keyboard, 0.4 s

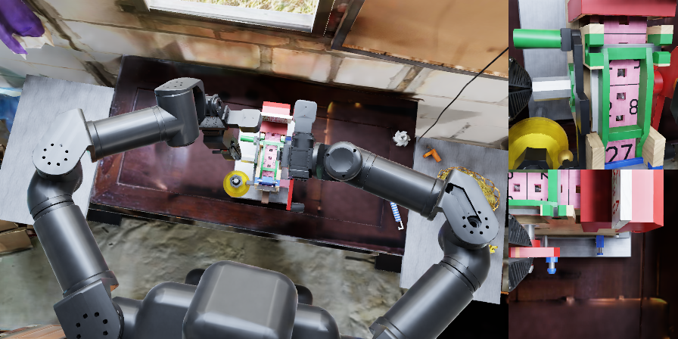R 106 1181 256, 1 99 17, 99 1 -12, 10. L -51 1229 279, 30 91 -30, -20 -24 -95, 0. Camera 1376, 0 98 19, 100 0 0

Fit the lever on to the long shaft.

R> a5 x10
